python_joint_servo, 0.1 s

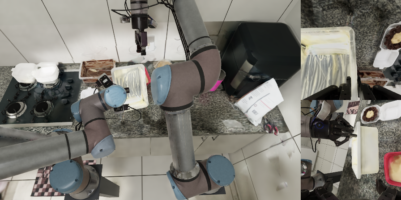R joints 104 -52 33 -39 -82 89, 520 0 351, -55 -1 -83, 81 24 -54, 87. L joints 24 -114 137 -119 -51 -74, 400 141 211, 61 18 -77, -20 98 6, 13. Camera -102 -18 932, 52 -2 -85, -4 -100 0
right.servo_j([1.821, -0.899, 0.578, -0.681, -1.432, 1.549])
right.gripper.move(0.087)
left.servo_j([0.415, -1.989, 2.391, -2.076, -0.890, -1.295])
left.gripper.move(0.013)

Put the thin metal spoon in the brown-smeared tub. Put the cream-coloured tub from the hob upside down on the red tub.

right.servo_j([1.790, -0.924, 0.575, -0.606, -1.433, 1.766])
right.gripper.move(0.088)
left.servo_j([0.207, -1.927, 2.503, -2.378, -0.666, -1.258])
left.gripper.move(0.000)
